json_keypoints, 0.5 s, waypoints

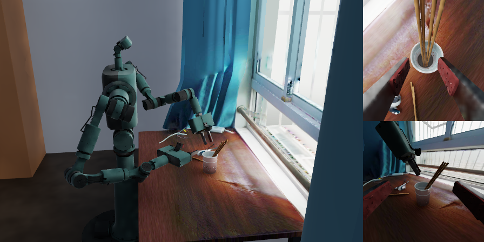R 331 -288 192, 79 61 -1, 61 -79 0, 86. L 459 -159 174, 29 -38 -88, -79 -62 0, 38. Camera 83 -1767 889, 13 93 -34, 99 -14 0
{"right": {"points": [236.1, -361.4, 193.0, 298.8, -246.2, 192.0, 363.5, -330.1, 192.4]}, "left": {"points": [424.0, -113.9, 279.4, 436.1, -177.0, 174.0, 481.7, -141.2, 173.8]}}

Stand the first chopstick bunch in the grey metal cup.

{"right": {"points": [236.2, -361.4, 192.9, 298.9, -246.2, 192.0, 363.6, -330.2, 192.3]}, "left": {"points": [427.5, -45.5, 169.2, 408.6, -65.6, 49.0, 449.0, -25.9, 49.4]}}
